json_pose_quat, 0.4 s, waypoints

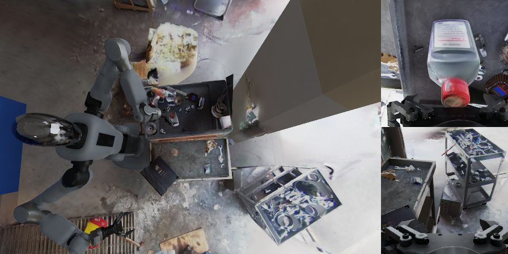R 298 -473 173, 76 28 -58, 35 -94 0, 102. L 457 247 153, 58 21 -79, -34 94 0, 101. Camera 602 -21 1305, -3 17 -98, 99 14 0
{"right": {"position": [0.298, -0.473, 0.173], "rotation": [0.081, -0.876, -0.156, -0.449], "gripper": 0.102}, "left": {"position": [0.457, 0.247, 0.153], "rotation": [0.320, -0.162, 0.932, 0.056], "gripper": 0.101}}

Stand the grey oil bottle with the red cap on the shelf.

{"left": {"position": [0.445, 0.246, 0.150], "rotation": [0.318, -0.161, 0.933, 0.054], "gripper": 0.102}}
